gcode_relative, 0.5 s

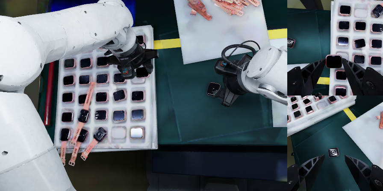R 346 -4 76, 11 46 -88, 91 -40 -9, 55. L 387 237 100, -20 -1 -98, -10 99 1, 43. Camera 155 -8 893, 18 28 -94, 5 -96 -27

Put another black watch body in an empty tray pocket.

T1 G91 G1 X0.1 Y11.8 Z-28.7 A-3.6 B-2.5 C5.7 S54.3
T2 G91 G1 X2.7 Y23.8 Z-21.3 A0.1 B0.1 C-2.6 S32.7
